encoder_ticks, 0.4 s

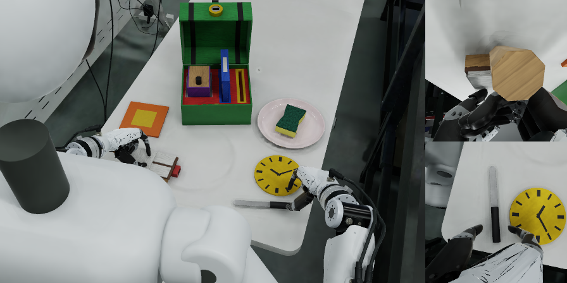R joints 12 -32 -22 -114 29 -7 51, 335 -324 53, 1 41 -91, 100 8 4, 41, tips 9 98 191, 9 167 202, -6 116 148, -24 121 145, -43 126 152. L joints -6 10 -25 -120 -62 29 -46, 383 42 34, 3 -71 -71, 100 -4 9, 23, tips 37 106 188, 39 161 196, 43 120 148, 60 122 142, 74 130 132. Camera -249 -266 938, 62 13 -77, 21 -98 0
2182,1679,1800,753,2383,1963,2624,41,9,98,191,9,167,202,-6,116,148,-24,121,145,-43,126,152,1980,2166,1762,678,1337,2380,1530,23,37,106,188,39,161,196,43,120,148,60,122,142,74,130,132

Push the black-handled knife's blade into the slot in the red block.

2180,1690,1819,782,2403,1943,2597,39,9,98,191,9,167,202,-6,116,148,-24,121,145,-43,126,152,1982,2166,1760,683,1335,2383,1524,22,37,106,188,39,161,196,43,120,148,60,122,142,74,130,132
